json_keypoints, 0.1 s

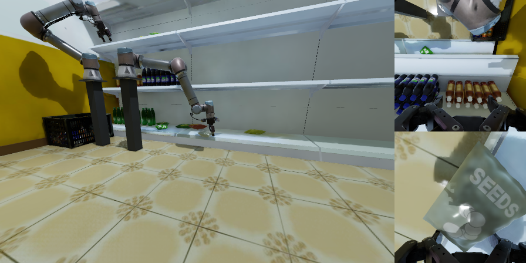R 321 -864 -958, 6 -12 -99, 89 45 0, 87. L 262 271 -36, 47 1 -88, 0 100 1, 87. Camera -991 -1208 -608, 91 35 -23, 36 -93 0
{"right": {"points": [313.4, -850.1, -839.1, 273.2, -888.2, -958.2, 368.6, -840.4, -957.9]}, "left": {"points": [205.7, 269.2, 70.1, 261.5, 324.6, -35.3, 261.8, 217.1, -36.8]}}

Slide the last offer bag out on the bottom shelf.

{"right": {"points": [304.3, -833.1, -837.2, 259.5, -866.4, -956.2, 360.4, -830.3, -956.0]}, "left": {"points": [205.7, 269.2, 70.1, 261.5, 324.6, -35.3, 261.8, 217.0, -36.8]}}
